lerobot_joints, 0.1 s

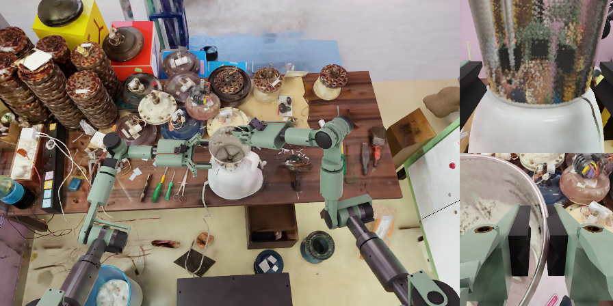R joints 150 -94 -79 -88 32 103 -17, 588 -38 331, 43 63 -64, 77 -63 -10, 9. L joints 38 89 -89 -39 -108 83 92, 543 52 254, -13 -99 10, -99 13 -1, 73. Camera 63 15 1348, 40 -2 -91, -5 -100 0
{"right_j1.pos": 150.4, "right_j2.pos": -93.8, "right_j3.pos": -79.1, "right_j4.pos": -87.6, "right_j5.pos": 32.4, "right_j6.pos": 102.8, "right_j7.pos": -17.0, "right_grip.pos": 12, "left_j1.pos": 37.7, "left_j2.pos": 89.1, "left_j3.pos": -88.6, "left_j4.pos": -39.4, "left_j5.pos": -108.2, "left_j6.pos": 83.4, "left_j7.pos": 92.0, "left_grip.pos": 97}

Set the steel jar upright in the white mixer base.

{"right_j1.pos": 150.6, "right_j2.pos": -93.8, "right_j3.pos": -79.3, "right_j4.pos": -87.6, "right_j5.pos": 32.2, "right_j6.pos": 103.0, "right_j7.pos": -17.0, "right_grip.pos": 39, "left_j1.pos": 37.9, "left_j2.pos": 89.4, "left_j3.pos": -88.2, "left_j4.pos": -40.0, "left_j5.pos": -107.7, "left_j6.pos": 82.7, "left_j7.pos": 91.6, "left_grip.pos": 99}
